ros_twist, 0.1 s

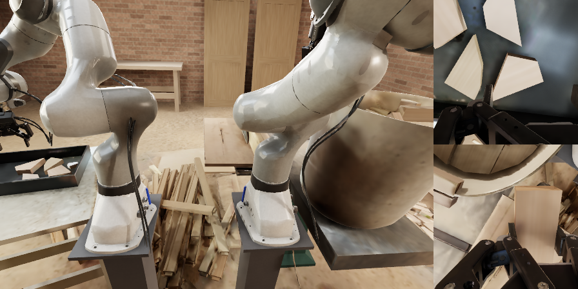R 231 -405 474, 0 0 -100, -50 87 0, 42. L 325 767 130, 0 0 -100, -35 94 0, 87. Camera -534 -7 599, 88 -8 -46, -7 -100 4

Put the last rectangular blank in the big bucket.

right_twist: {linear: {x: -0.094, y: -0.110, z: 0.003}, angular: {x: 0.00, y: 0.00, z: 0.00}}
right_gripper: {position: 0.003}
left_twist: {linear: {x: 0.000, y: 0.000, z: 0.000}, angular: {x: 0.00, y: 0.00, z: 0.00}}
left_gripper: {position: 0.088}
